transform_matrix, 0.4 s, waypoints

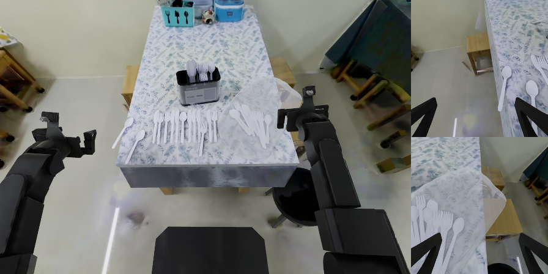R 615 -283 155, 85 -10 -52, -1 -98 17, 99. L 522 434 162, 87 8 -49, 0 -99 -15, 99. Base. Camera 218 25 652, 50 0 -86, 1 -100 0
right matrix: 0.529 -0.011 0.849 0.615 0.141 -0.985 -0.100 -0.283 0.837 0.173 -0.519 0.155; gripper: 0.099
left matrix: 0.498 0.000 0.867 0.522 -0.132 -0.988 0.076 0.434 0.857 -0.152 -0.493 0.162; gripper: 0.099
base: 0.000 0.000 0.000

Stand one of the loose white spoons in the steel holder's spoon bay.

right matrix: 0.530 -0.011 0.848 0.615 0.141 -0.985 -0.100 -0.283 0.836 0.173 -0.520 0.154
left matrix: 0.498 0.000 0.867 0.511 -0.131 -0.989 0.075 0.452 0.857 -0.151 -0.493 0.162
base: 0.010 -0.017 0.000
